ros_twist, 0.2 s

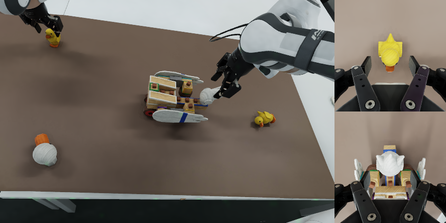R 460 -252 164, 0 25 -97, -100 2 0, 72. L 737 369 72, 23 -4 -97, -16 -99 0, 70. Camera 8 11 714, 52 -15 -84, -2 -99 16

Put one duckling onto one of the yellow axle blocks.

right_twist: {linear: {x: 0.000, y: 0.000, z: 0.000}, angular: {x: -0.01, y: 0.01, z: 0.01}}
right_gripper: {position: 0.072}
left_twist: {linear: {x: -0.004, y: 0.000, z: 0.002}, angular: {x: 0.00, y: 0.00, z: 0.00}}
left_gripper: {position: 0.070}
